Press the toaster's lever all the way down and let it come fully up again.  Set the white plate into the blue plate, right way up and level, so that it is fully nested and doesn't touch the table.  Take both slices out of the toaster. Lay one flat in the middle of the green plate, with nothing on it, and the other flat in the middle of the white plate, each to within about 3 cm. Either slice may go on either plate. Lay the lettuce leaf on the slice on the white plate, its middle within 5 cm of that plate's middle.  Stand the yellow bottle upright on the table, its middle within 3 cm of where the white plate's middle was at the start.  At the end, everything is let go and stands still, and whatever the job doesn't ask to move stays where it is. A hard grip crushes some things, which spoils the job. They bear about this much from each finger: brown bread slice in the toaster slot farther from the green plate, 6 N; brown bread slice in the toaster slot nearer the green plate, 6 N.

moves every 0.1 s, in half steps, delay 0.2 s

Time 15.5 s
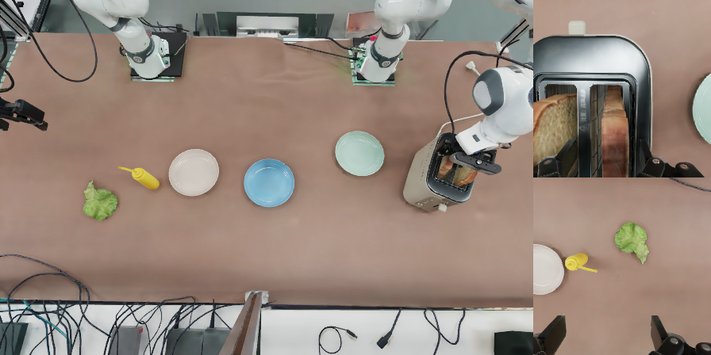C572 R353650330495600505400495496084e362597445 L654714336505600498408506540064e630598444

hold
L496498498
L496498498
L498498498
L498498498500500500460
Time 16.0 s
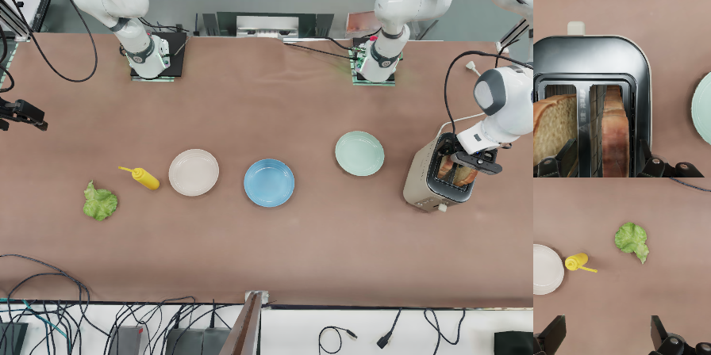C572 R353650330495600505400495496084e362597445 L654714336504600498409505540064e630598444

L498498498500500500460
L498498498500500500460
L498498498500500500470
L498498498500500500484
L498498498500500500495
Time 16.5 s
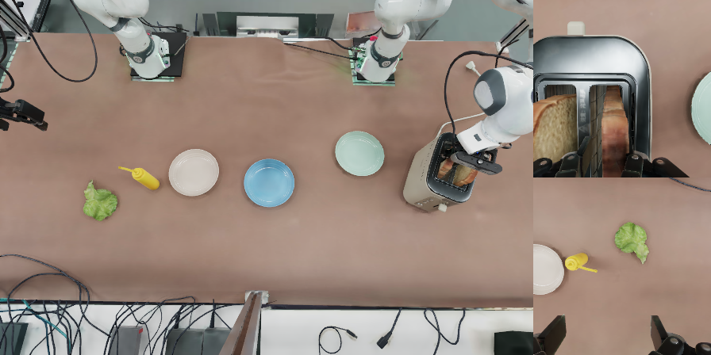C572 R353650330495600505400495496084e362597445 L654714336504600498409504540022e630598444

hold
hold
hold
hold
hold
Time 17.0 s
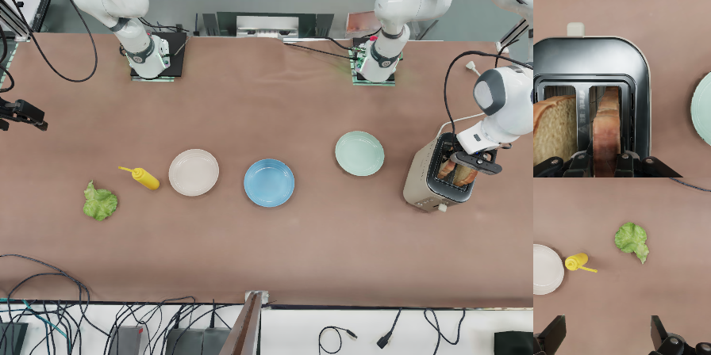C572 R353650330495600505400495496084e362597445 L654714335504600498409505540018e630598444

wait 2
L504494506
L506488514
L506466518
L506446524
L500420524500502498500
L498402524500502496500
L496392524500502494500
L496392522500502492500
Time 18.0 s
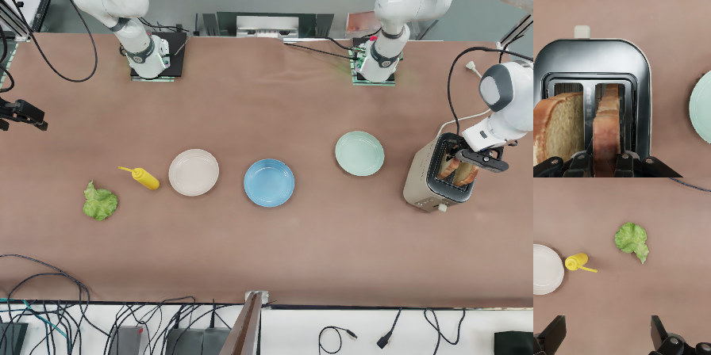C572 R353650330495600505400495496084e362597445 L654707336504600497408505540018e630597447

L498394522500502490500
L502398520500500490500
L504404520502500488500
L506410520502498488500
L508436518502498488500
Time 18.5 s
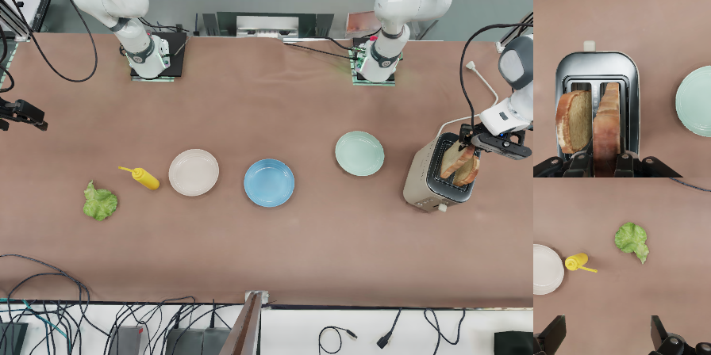C572 R353650330495600505400495496084e362597445 L652688337504600495409506541018e629595455

L508462516502496490500
L510484516502496490500
L510496516504496490500
L510496516504496490500
L510496516504496490500
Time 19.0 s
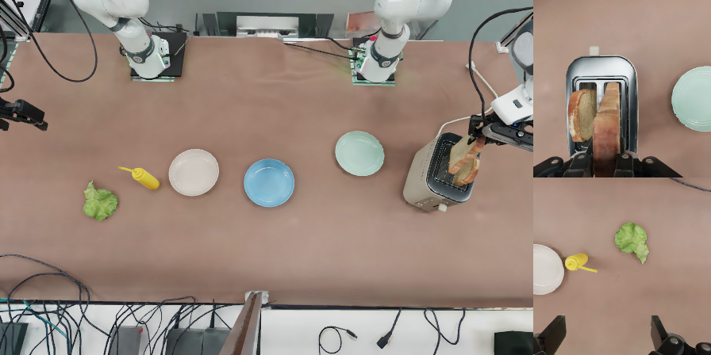C572 R353650330495600505400495496084e362597445 L652680337505600494409507542018e629595458

L510496516504496492500
L510496516504496492500
L508496512502498492500
L508496512502498494500
L508496510502498494500
L508496510502498494500
L508496510502498494500
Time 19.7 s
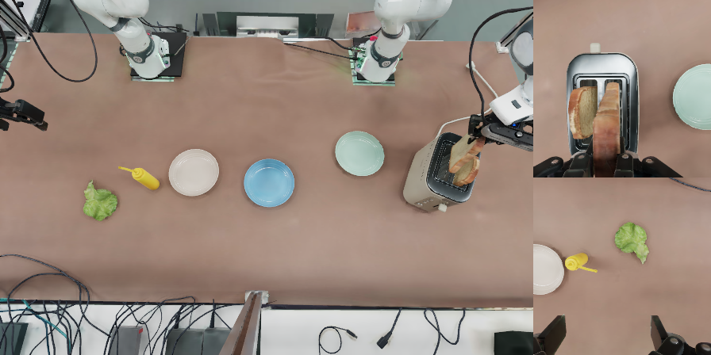C572 R353650330495600505400495496084e362597445 L652681337507600495409508541018e629595458

L508496510502498494500
L508496510502498494500
L508496510502498494500
L506496510
L504496508
L502496506
L502496506
L502496506
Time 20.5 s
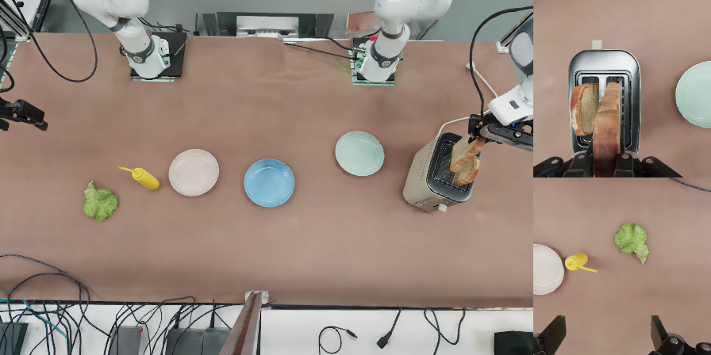C572 R353650330495600505400495496084e362597445 L653680338509600496409510541018e629595458

L504498506
L504498504
L504498504
L504498504
L504498504
L504498504
L502498504
L502498504
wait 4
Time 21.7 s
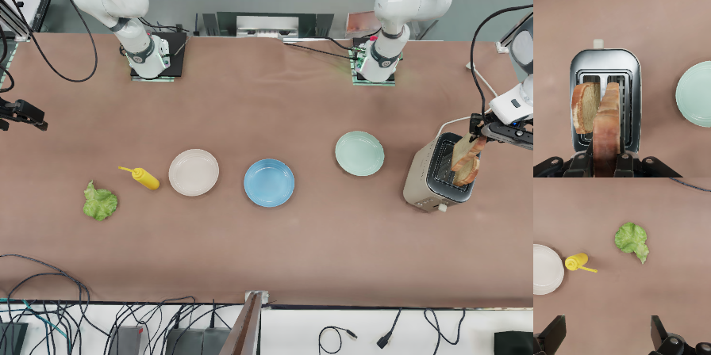C572 R353650330495600505400495496084e362597445 L653680338509600496409510541018e628594459

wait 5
L480494510498498494500
L460488516494498486500
L416498531488496474500
L380510543484494464500
L357526550480494458500
L349536554477496456500
L359550552478498458500
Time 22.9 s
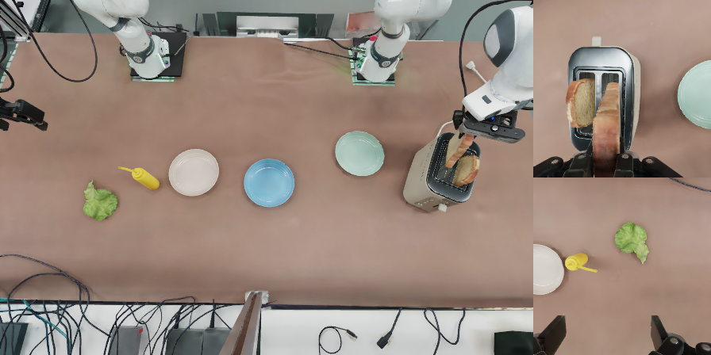C572 R353650330495600505400495496084e362597445 L640680344527596493411528536018e625594465

L373562545478498462500
L390580537480498468500
L400592531484498472500
L414606523488498478500
L420620515492498482500
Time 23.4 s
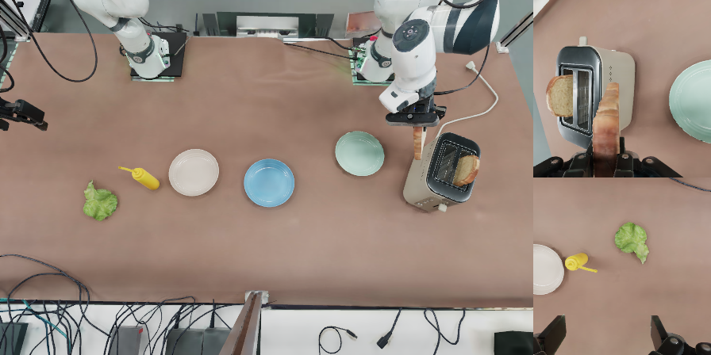C572 R353650330495600505400495496084e362597445 L616690355554583483422556528018e619594471

L426630509496498486500
L426638507498498488500
L426640507498498488500
L424640511498498486500
L428630511500496488500
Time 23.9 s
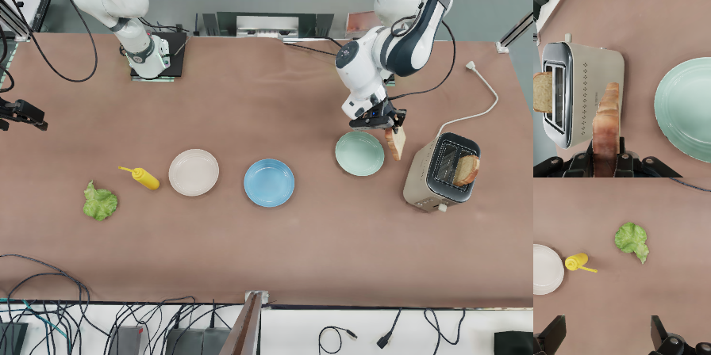C572 R353650330495600505400495496084e362597445 L605710360564573478430568522018e615595460

L430616509500496488500
L446582499502496494500
L460552490
L474528486
L482512484
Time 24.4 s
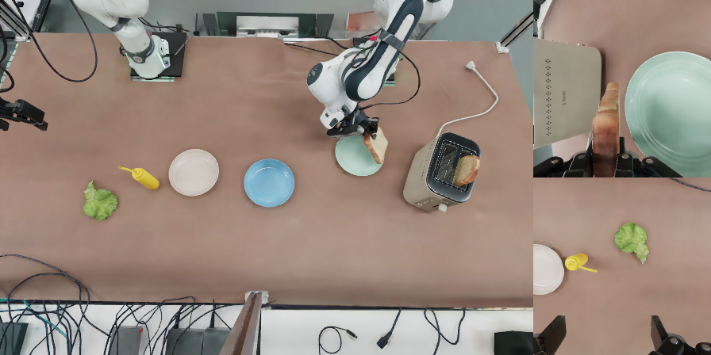C572 R353650330495600505400495496084e362597445 L596727364570568477435574520018e611599444

L486506486
L486508490
L488510492
L488510492
L488510492
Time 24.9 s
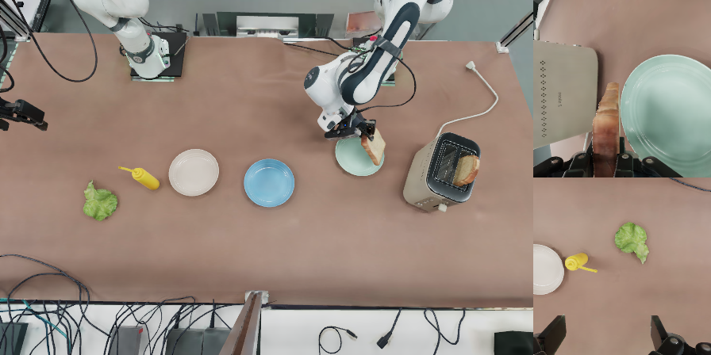C572 R353650330495600505400495496084e362597445 L596727363570568477435574519018e611600441

L488510492
L488510492
L488512492
L490512496
L492512498
L494510500
L496508500
L496506500
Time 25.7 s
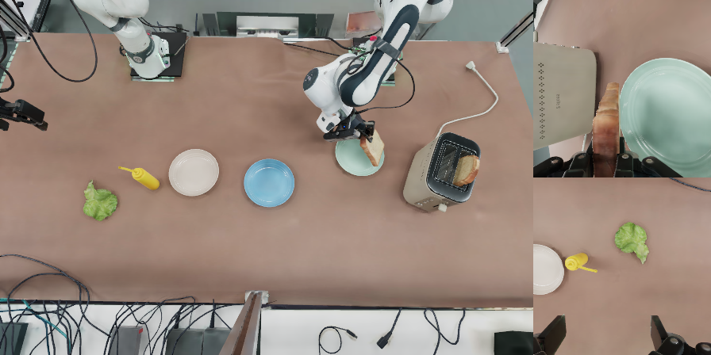C572 R353650330495600505400495496084e362597445 L594728362570568478435573519018e611601440

L498506500
L498504500
L498504500
hold
hold
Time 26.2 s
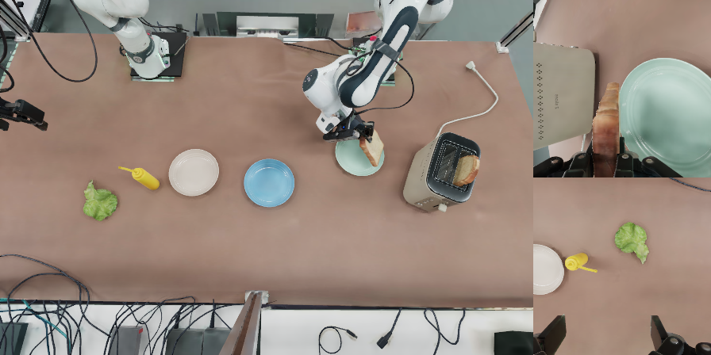C572 R353650330495600505400495496084e362597445 L594729362570568478435573520018e610601439

hold
L500510500
L500520500
L500526500
L500532498
L500534496
L498536496
L498528496498500502518
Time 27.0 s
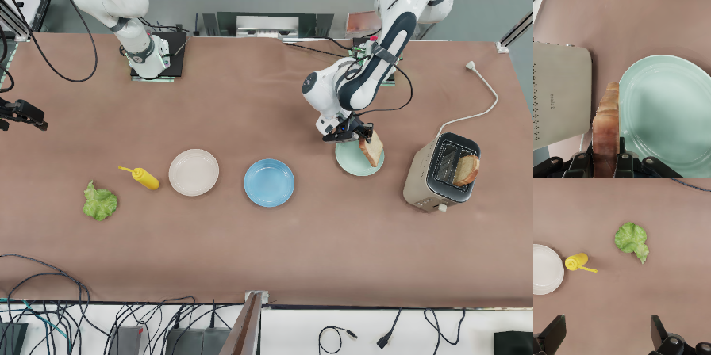C572 R353650330495600505400495496084e362597445 L595732362570568479435573521018e610602436

L496518496498500502518
L494510496496500504517
L494504494496500504505
L496502496
L496504496
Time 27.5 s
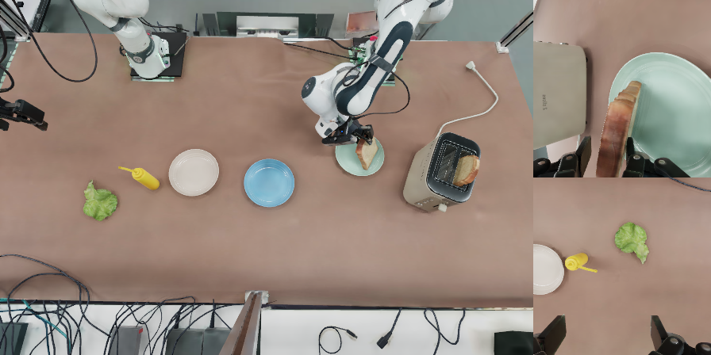C572 R353650330495600505400495496084e362597445 L595735362571568480436574521036e609604433

L496504498
L496504498
L496504498
L496504498
L496504498
L496518498498502510540
L496530500502502514540
L500540502504500518540
L504548506506500520532
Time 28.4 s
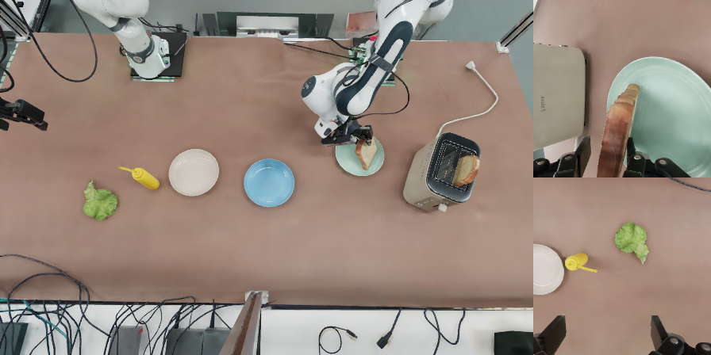C572 R353650330495600505400495496084e362597445 L593736361568570478433572521049e610604433

L504550510508500524521
L504550512510500526509
L502544514512500528500
L500540516514500530500
L496534518516500532500
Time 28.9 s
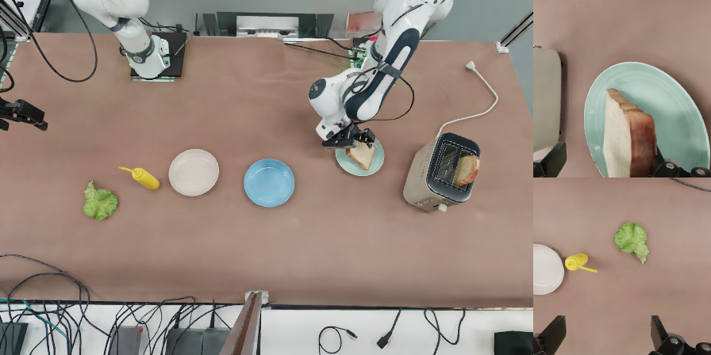C572 R353650330495600505400495496084e362597445 L592744361558579480424561522081e612604432

L494530520516500534500
L494524522514500534500
L494520522514500534500
L492516524514500532500
L490512524512500532500
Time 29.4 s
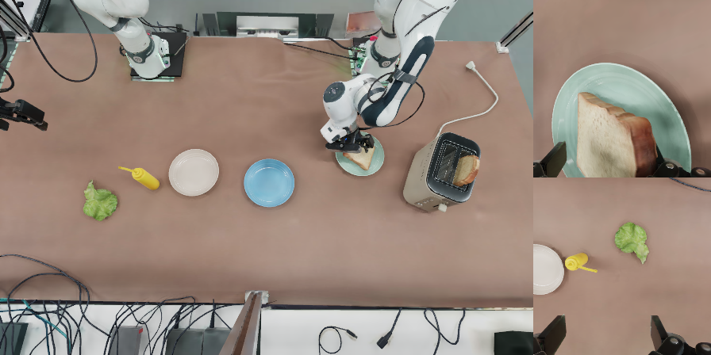C572 R353650330495600505400495496084e362597445 L589752361539591487413541527081e616604430

L484506524510500530500
L482504524510500528500
L480500526508500526500
L478498526508500524500
L486494522506500518500
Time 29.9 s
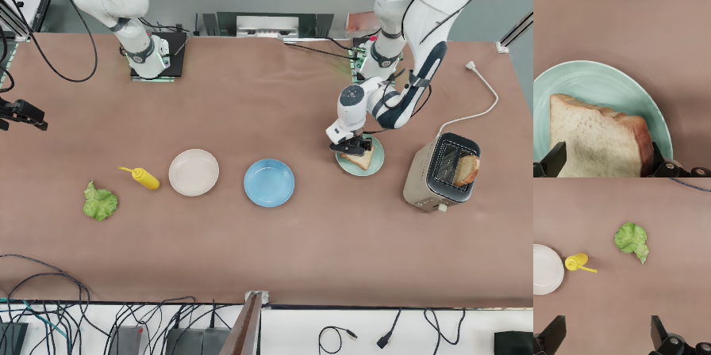C572 R353650330495600505400495496084e362597445 L586755362524597492408526529081e618604430

L494492520504500512500
L502494516502500506500
L508496514
L514500512
L518502512
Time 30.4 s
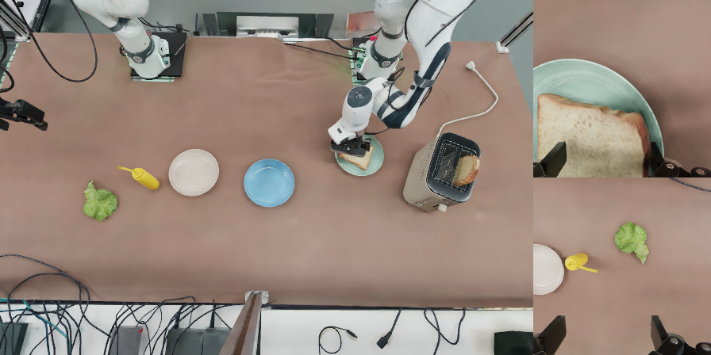C572 R353650330495600505400495496084e362597445 L584756363519598494406520529081e619604430

L524506510
L528506508
L524504506
L518502506
L504496508
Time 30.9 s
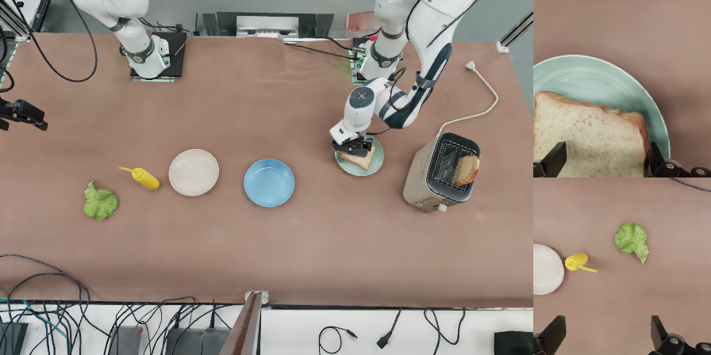C572 R353650330495600505400495496084e362597445 L587757363519598495406519528081e620604429

L492490510
L484484512
L480476514
L480466514
L484454514
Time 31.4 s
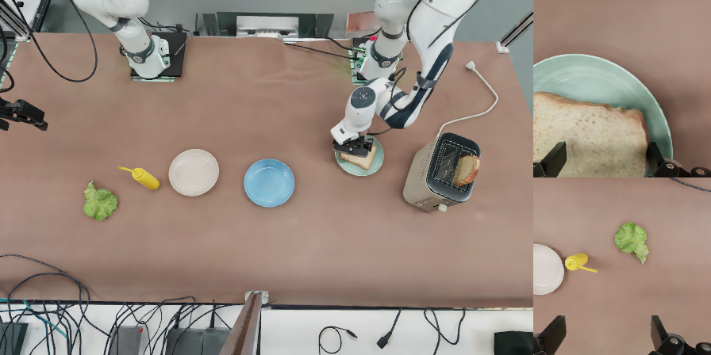C572 R353650330495600505400495496084e362597445 L585757364518598495406519529081e620604430

L490444512
L496438512
L506448512
L512460514
L514472516
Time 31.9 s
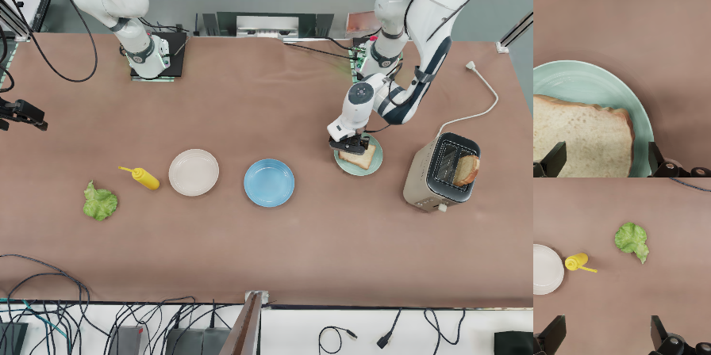C572 R353650330495600505400495496084e362597445 L581752364516599494406517530081e619602433

L514480518
L514484518
L514484518
L512484514
L510484512
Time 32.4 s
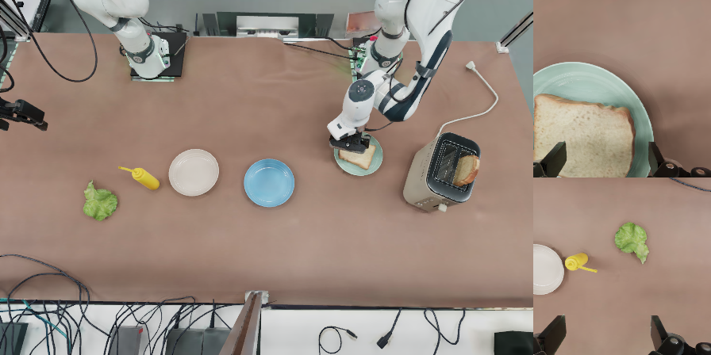C572 R353650330495600505400495496084e362597445 L581750364516598494406517529081e619601435

L508484512
L508486512
L508486512
L508486510
L508486510
L508486510
L508486510
L508486510
L508486508
L508488506
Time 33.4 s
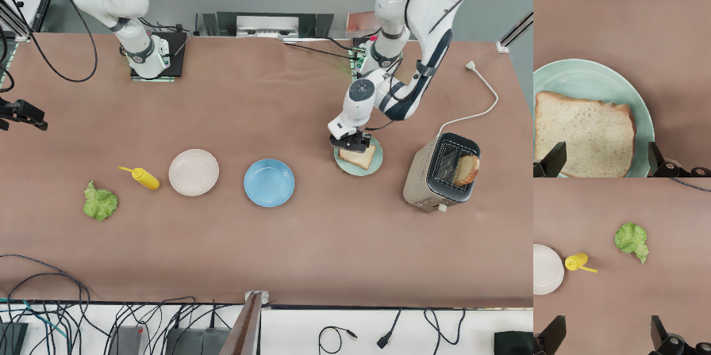C572 R353650330495600505400495496084e362597445 L582750365517598495406517529081e619601436

L506494504
hold
hold
hold
hold
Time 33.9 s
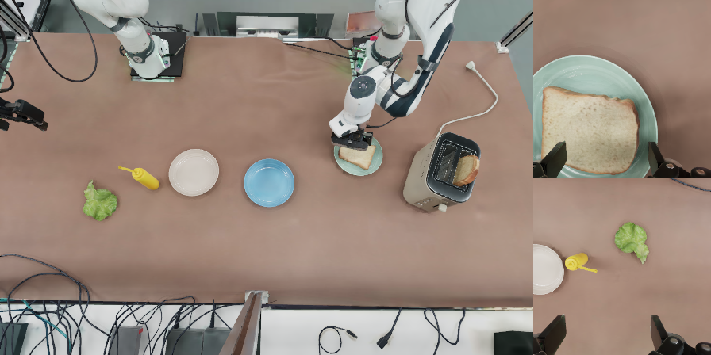C572 R353650330495600505400495496084e362597445 L583748366518598494406519529081e618600439

R526522512498492504460 L502472496502502504500
R552544521494484508460 L508444494
R588576537490472514460 L520398488500504504500
R613596557486464520475 L532362484498504504500
R621606577484458524489 L542338480498504502500
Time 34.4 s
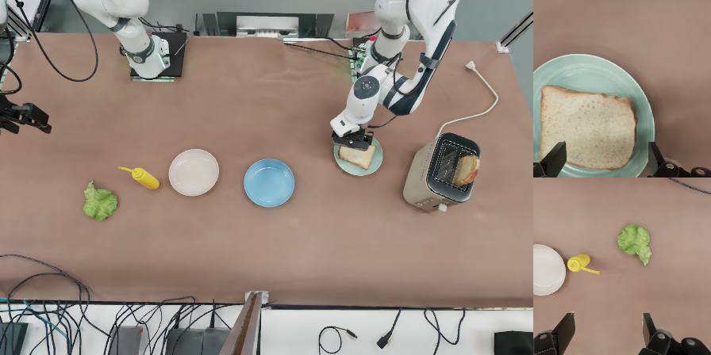C572 R359654329494600503401494492055e363596448 L583744366514599498406514530081e618598444

R621608589484458524500 L550328477496504502500
R615608591482458524500 L568336467498506504500
R609608587482460524500 L584350459498506508500
R607608581482460524500 L605376447502504510500
R607608577482460524500 L623400437504504512500
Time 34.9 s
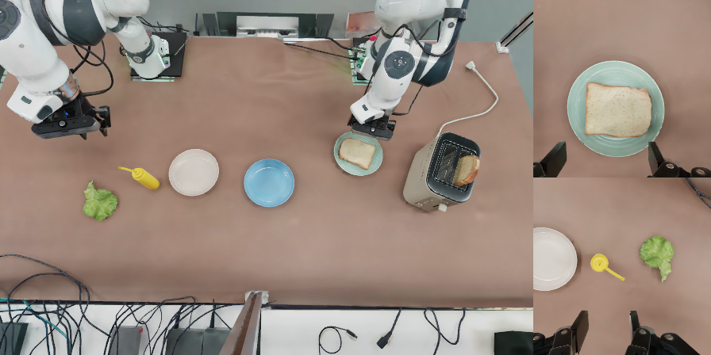C572 R385674338483598491408481466044e368593460 L593715363511599497407512533081e616594465

R609606571480462522500 L635424428506504512500
R609604567480462522500 L641438422506504512500
R603606563480462520500 L643448420506504512500
R597606559482462520500 L641456416508504514500
R591614551484466518500 L641472412508504514492
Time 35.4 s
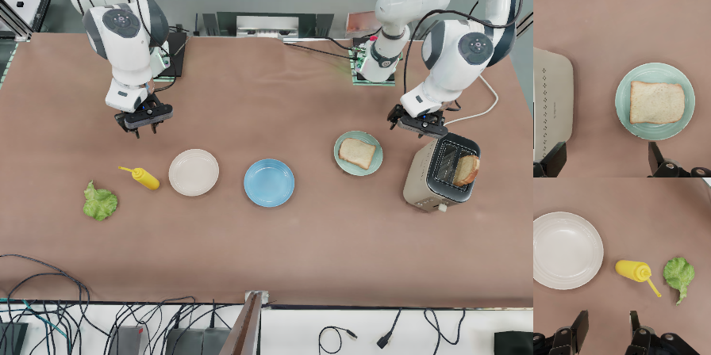C572 R409695350474593476424464446044e372593465 L619698354506600497407507537081e619594469

R587622543486468516500 L641486406508502512492
R582632535490470512500 L641506404508502510492
R580638529492470510500 L641522406510502510500
R574642525494474510500 L641532408510502508500
R570642523494476508500 L643538410510502508500
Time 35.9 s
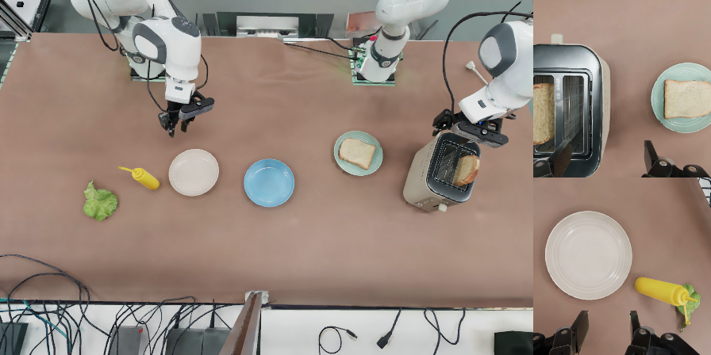C572 R425715359470587460442450436044e376595459 L644691343499600498408500540073e625595459

R568644523496478508500 L627538419508500506500
R568640519496478508500 L613536427508500504500
R564624513496480506500 L575530445508500502500
R554608507496484506500 L546524459506500500500
R536572500496490506500 L526518472
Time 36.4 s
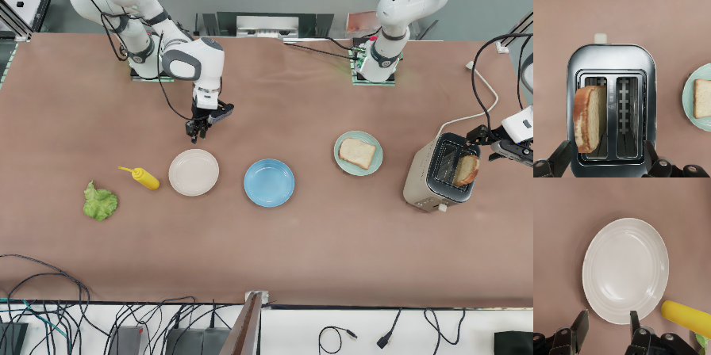C572 R436739365472583452457444429044e381600441 L665695333495600500409496541073e633597446

R520540492496496504500 L518516480
R510514488 L518516484
R504500486 L518516484
R500496490 L516516484506498498500
R498498492 L516516484506498498500
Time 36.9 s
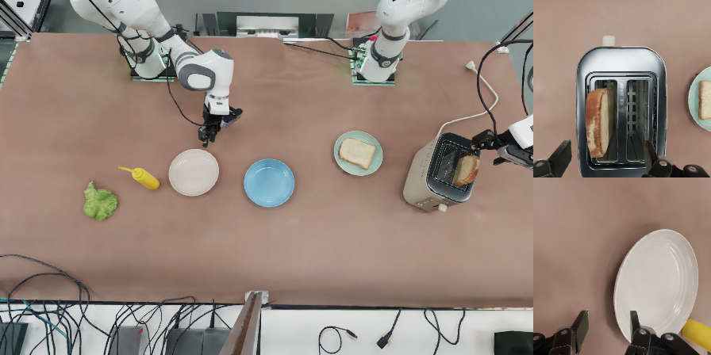C572 R440748365473583451460444427044e385606431 L666695331495600500409495541073e635598443

R498498494 L518518484
R498498494 L518518484
R498498494 L518518484
R498498494 L518518484
R498498494 L518518484
R498500496 L518518484
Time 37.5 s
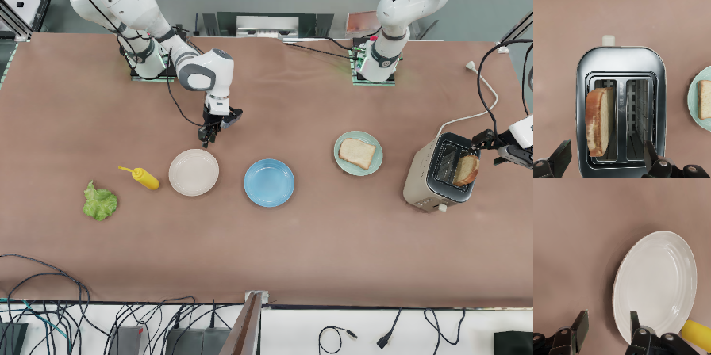C572 R440748365473583451460444427044e385606431 L666695332495600500409495541073e635599442

R500500496 L518520484
L516518486
L512514490
L508506496
L506502500
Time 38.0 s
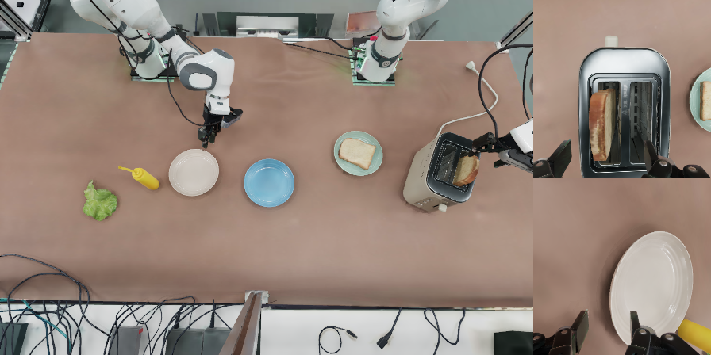C572 R440748365472582449461442429044e385606431 L667697330494600501409494541073e636600440

L506500502
L506500502
L506500502
L506500502
L504500502
L504502504
L504502504
L506502504
L506502504
L506502504
L504502504
L504502504
L504502502
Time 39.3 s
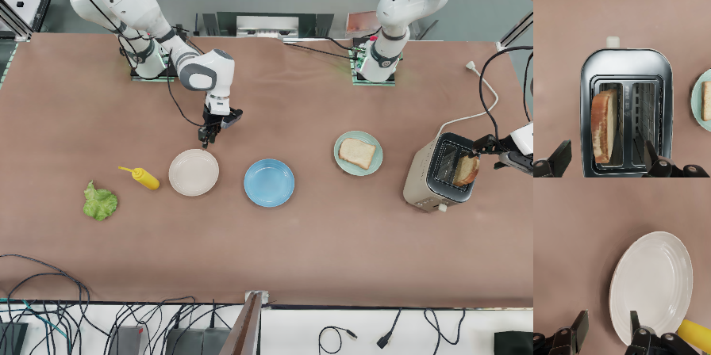C572 R440748364472581449461442429044e386606431 L668697329494600502409494541073e636600439

L502502502
R498510492 L502502502
R498522484
R496530478 L502502502
R496536478 L504502502
R498534480
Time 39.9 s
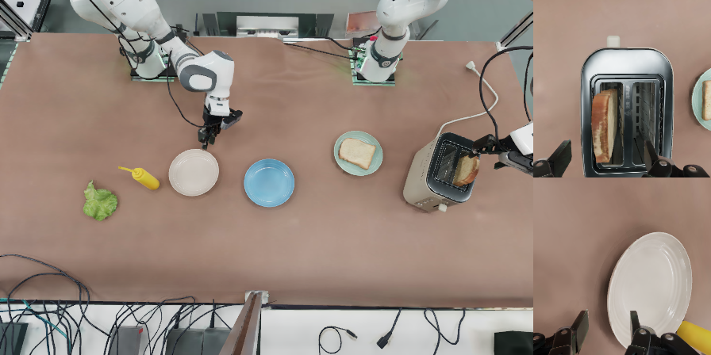C572 R440749363472581448461441429044e386607430 L668697329495600502409494541073e636600439

R498530484
R500524488
R498520490
R500512494
R502506496
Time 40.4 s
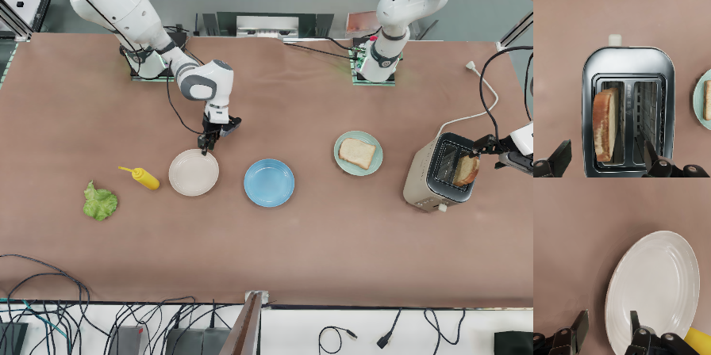C572 R438755359471581449461442429044e387611425 L668697329495600502409495540073e636600439

R504502500
R504500500
R504498502
R504498502
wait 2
R502500502502500498460
R502500502502500498460
